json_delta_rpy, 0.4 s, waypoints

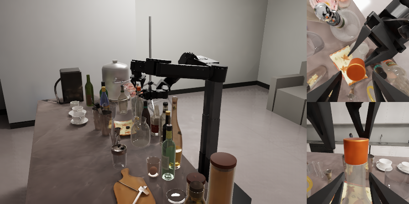R 430 -163 241, 99 13 11, 13 -99 0, 41. L 434 -154 308, -9 -19 -98, -78 62 -5, 51. Camera 1002 1680 887, -33 -88 -34, -94 35 0

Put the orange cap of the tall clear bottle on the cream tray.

{"right": {"position": {"x": -0.1, "y": 0.1, "z": -0.1}, "rotation": {"roll": -0.1, "pitch": 0.0, "yaw": 0.0}, "grip": 0.12}, "left": {"position": {"x": -3.0, "y": -6.0, "z": -16.6}, "rotation": {"roll": -0.9, "pitch": 0.4, "yaw": 0.0}, "grip": 0.52}}
